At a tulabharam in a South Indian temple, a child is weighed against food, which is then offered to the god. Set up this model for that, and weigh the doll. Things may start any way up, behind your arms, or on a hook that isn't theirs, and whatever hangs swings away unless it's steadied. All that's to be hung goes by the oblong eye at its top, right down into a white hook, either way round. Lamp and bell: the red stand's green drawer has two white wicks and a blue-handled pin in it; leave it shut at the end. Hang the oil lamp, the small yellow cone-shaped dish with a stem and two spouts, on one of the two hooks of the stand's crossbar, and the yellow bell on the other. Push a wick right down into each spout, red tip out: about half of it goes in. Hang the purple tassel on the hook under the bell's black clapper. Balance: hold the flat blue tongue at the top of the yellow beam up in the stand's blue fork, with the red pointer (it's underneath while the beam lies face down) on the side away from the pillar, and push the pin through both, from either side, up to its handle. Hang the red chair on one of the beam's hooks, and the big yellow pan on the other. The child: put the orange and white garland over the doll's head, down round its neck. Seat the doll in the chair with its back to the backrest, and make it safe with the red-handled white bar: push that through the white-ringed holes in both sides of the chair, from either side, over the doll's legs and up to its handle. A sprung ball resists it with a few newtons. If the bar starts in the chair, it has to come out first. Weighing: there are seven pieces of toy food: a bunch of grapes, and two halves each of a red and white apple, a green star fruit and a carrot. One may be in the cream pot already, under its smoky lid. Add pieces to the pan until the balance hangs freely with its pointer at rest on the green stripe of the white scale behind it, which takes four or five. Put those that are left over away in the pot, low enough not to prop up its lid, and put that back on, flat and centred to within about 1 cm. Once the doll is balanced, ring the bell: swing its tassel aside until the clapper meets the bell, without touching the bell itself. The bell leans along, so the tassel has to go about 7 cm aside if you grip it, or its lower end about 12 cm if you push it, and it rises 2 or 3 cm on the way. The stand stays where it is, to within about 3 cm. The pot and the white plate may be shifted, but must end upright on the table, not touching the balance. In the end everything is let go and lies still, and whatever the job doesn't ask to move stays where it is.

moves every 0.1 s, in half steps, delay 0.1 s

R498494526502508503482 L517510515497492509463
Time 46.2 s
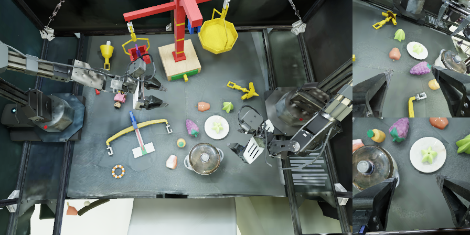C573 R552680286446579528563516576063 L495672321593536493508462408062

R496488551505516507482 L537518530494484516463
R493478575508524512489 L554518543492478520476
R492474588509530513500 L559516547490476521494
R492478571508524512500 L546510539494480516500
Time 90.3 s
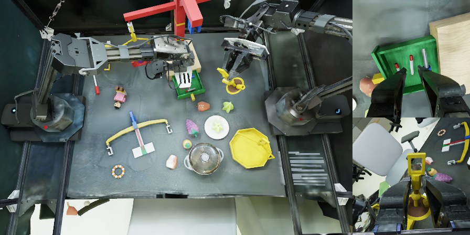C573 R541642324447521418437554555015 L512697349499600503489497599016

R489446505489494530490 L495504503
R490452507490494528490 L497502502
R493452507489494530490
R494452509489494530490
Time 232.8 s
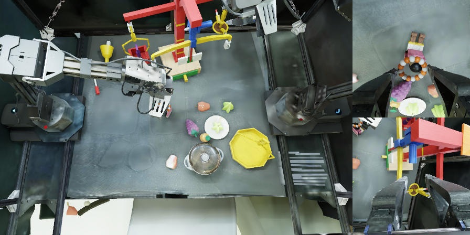C573 R534608350444579526470452583028 L493686316496600502524499597048

L518480509502498492490
L518480509500498490490
L514484510500498493490
L509484506501498494490
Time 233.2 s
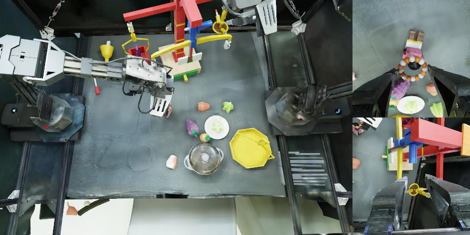C573 R534608350444579526470452583028 L494685317498600503524498597048

L506488501
L504488499
L502492499
L501494497
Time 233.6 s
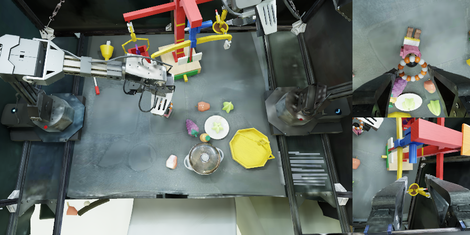C573 R534608350444579526470452583028 L495684318499600503523497597048

hold
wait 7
L499504498
L500508500
L499510498
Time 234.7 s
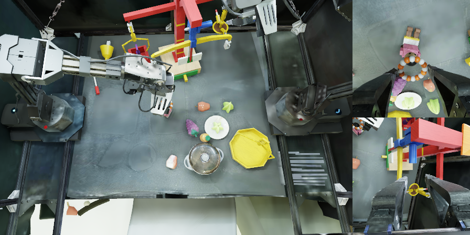C573 R534608350444579526470452583028 L495684318500600503523497597048

L495514496
L495516496
L495516496
L493518500
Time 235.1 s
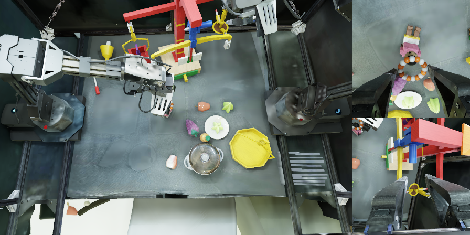C573 R534608350444579526470452583028 L496684318501600503523497597048

L492520498
L493520500
L494520499
L492522498
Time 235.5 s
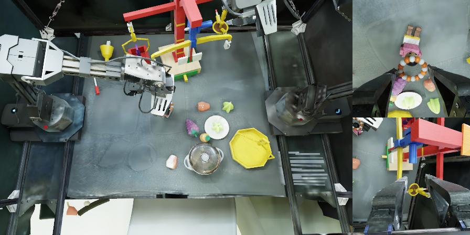C573 R534608350444579526470452583028 L496685318502600503523497597048

L492524498
L492526498
L492526498
L492528498
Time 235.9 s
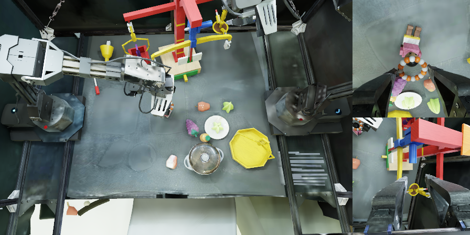C573 R534608350444579526470452583028 L496686318502600503523496597048

L490530500
L490532500
L492532498
L492530498
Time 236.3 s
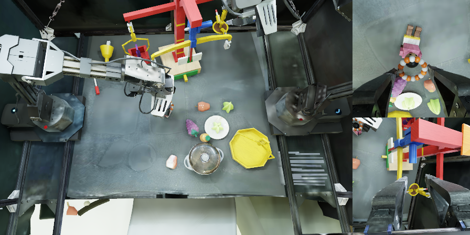C573 R534608350444579526470452583028 L496687318503600503523496597048

L490532500
L488534501
L489540498499500506490
L490540500
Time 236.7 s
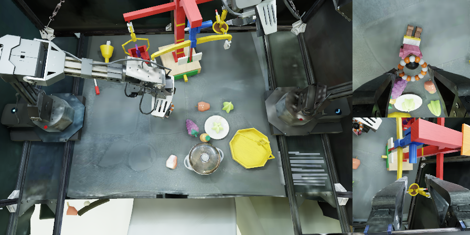C573 R534608350444579526470452583028 L496688318503600503523496597048

L490540500499500506490
L489536498500500507490
L487536499500502507490
L489538498500502507490
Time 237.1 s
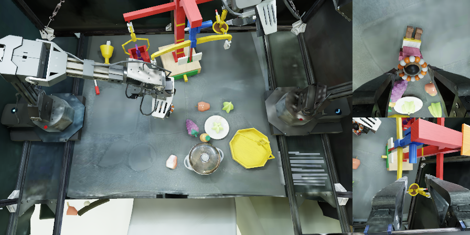C573 R534608350444579526470452583028 L496691318503600503523496597048

L490534500499500506490
L490528500499500506490
L489524498499500506490
L489522498500500507490
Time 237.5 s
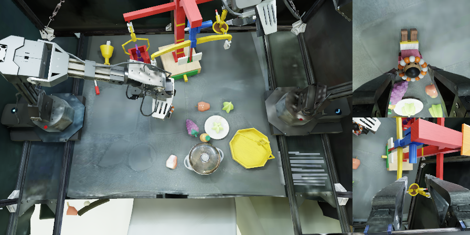C573 R534608350444579526470452583028 L496692318503600503523496597048

L490522500499500506490
L490522500500500507490
L493516500
L494510499
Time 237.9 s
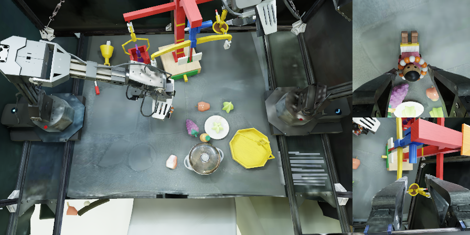C573 R534608350444579526470452583028 L495694318501600503523497597048

L496506501
hold
hold
hold
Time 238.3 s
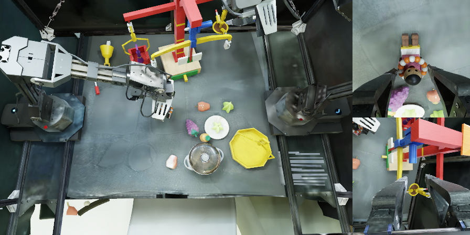C573 R534608350444579526470452583028 L495695318500600503523497597048

hold
hold
L502498499499500498514
L500498500500502500512
L500498500500500500510
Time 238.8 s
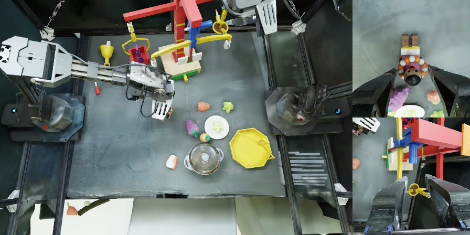C573 R534608350444579526470452583028 L495695318500600503523497597058

hold
hold
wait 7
L502486499
L503468501
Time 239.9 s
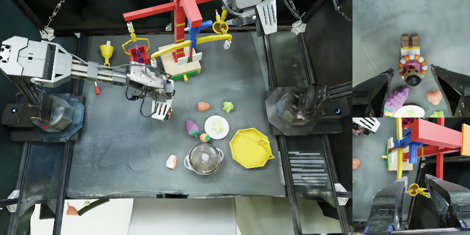C573 R534608350444579526470452583028 L494695318499600503523497597059

L504442499502504499500
L504420499503508498500
L505422497512522497500
L502436496518532498500
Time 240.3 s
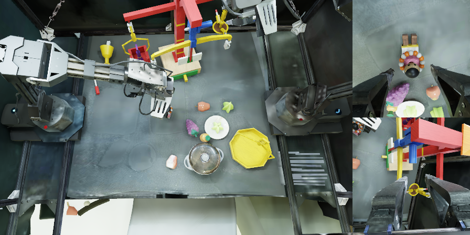C573 R534608350444579526470452583028 L493687318497600506527495596059

L502452496522538500500
L499460498523538501500
L493464507526538502500
L489464512526538502500
